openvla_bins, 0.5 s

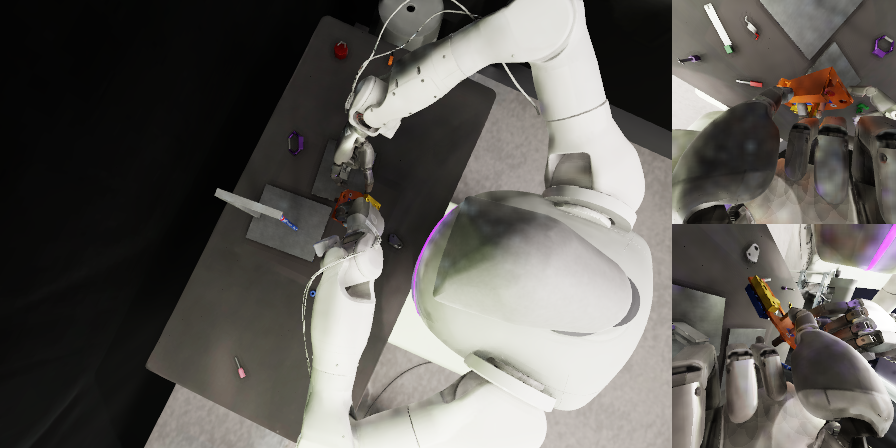R 57 -102 930, 32 76 57, 73 18 -65, 59, tips -60 -52 203, -58 -121 203, -29 -70 100, -9 -76 95, 8 -85 85. L 42 0 894, -34 -2 94, 38 -92 12, 13, tips -43 86 191, -41 107 191, -23 78 97, -4 79 90, 17 85 83. Camera 1089, 0 -9 -100

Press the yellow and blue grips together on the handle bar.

128 129 129 128 128 128 163 128 128 128 128 128 128 128 128 128 128 128 128 128 128 128 128 128 128 128 128 128 0 128 128 128 128 128 128 128 128 128 128 128 128 128 128 128
